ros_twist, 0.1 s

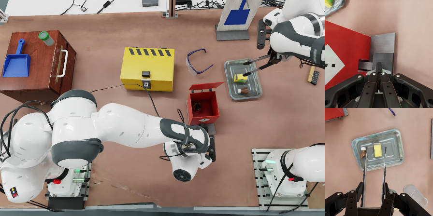R 455 -456 255, -2 -13 -99, 98 -19 0, 50. L 167 -161 26, 61 -38 -70, -78 -12 -62, 0. Camera -39 5 1038, 32 4 -95, -1 -100 -5

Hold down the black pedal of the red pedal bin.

right_twist: {linear: {x: 0.001, y: 0.002, z: -0.028}, angular: {x: 0.00, y: 0.00, z: 0.00}}
right_gripper: {position: 0.049}
left_twist: {linear: {x: 0.000, y: 0.000, z: 0.000}, angular: {x: 0.00, y: 0.00, z: 0.00}}
left_gripper: {position: 0.000}
